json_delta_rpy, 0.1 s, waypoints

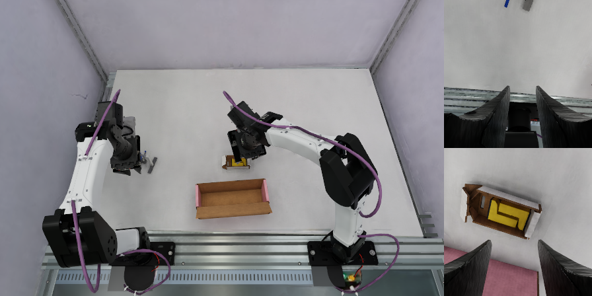R 302 -20 62, 29 22 -93, 31 -94 -13, 53. L 222 324 146, 24 0 -97, 12 -99 3, 29. Camera -167 21 946, 50 4 -87, 0 -100 -4

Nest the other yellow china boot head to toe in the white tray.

{"right": {"position": {"x": 6.8, "y": 8.8, "z": 5.0}, "rotation": {"roll": 15.0, "pitch": -5.9, "yaw": 22.3}, "grip": 0.70}, "left": {"position": {"x": 50.8, "y": -91.4, "z": -36.4}, "rotation": {"roll": -22.4, "pitch": -8.8, "yaw": 3.8}, "grip": 0.27}}
